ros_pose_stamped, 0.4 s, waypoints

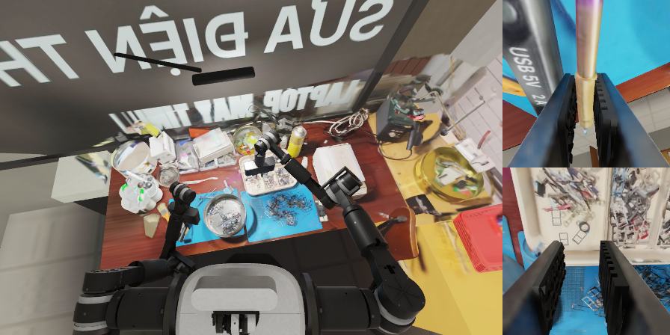R 557 -60 143, 1 1 -100, 21 -98 -1, 21. L 316 299 73, -36 2 -93, -32 -94 11, 11. Camera 72 -38 1249, 43 2 -90, 0 -100 -2
right_pose: {position: {x: 0.5568, y: -0.0595, z: 0.1434}, orientation: {x: -0.994, y: -0.105, z: -0.004, w: 0.003}}
right_gripper: {position: 0.0212}
left_pose: {position: {x: 0.3160, y: 0.2986, z: 0.0726}, orientation: {x: 0.968, y: -0.168, z: -0.182, w: 0.024}}
left_gripper: {position: 0.0105}

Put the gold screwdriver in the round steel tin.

right_pose: {position: {x: 0.5568, y: -0.0593, z: 0.1436}, orientation: {x: -0.994, y: -0.105, z: -0.003, w: 0.003}}
left_pose: {position: {x: 0.3366, y: 0.2602, z: 0.0993}, orientation: {x: 0.961, y: -0.220, z: -0.164, w: 0.024}}
left_gripper: {position: 0.0000}
